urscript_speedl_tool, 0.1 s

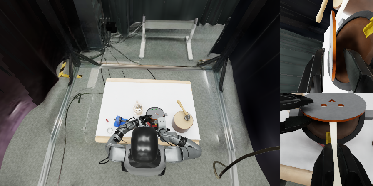R 129 1054 354, -13 70 70, 99 4 15, 7. L 77 1069 414, 89 17 42, 3 90 -43, 26. Camera 1224, 0 87 50, 100 0 0

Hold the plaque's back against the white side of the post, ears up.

speedl(in_tool([0.000, 0.000, 0.000, 0.00, 0.00, 0.00]), a=5) # right
rq_move(255) # right
speedl(in_tool([-0.004, -0.002, 0.002, 0.01, -0.02, -0.04]), a=5) # left
rq_move(255) # left
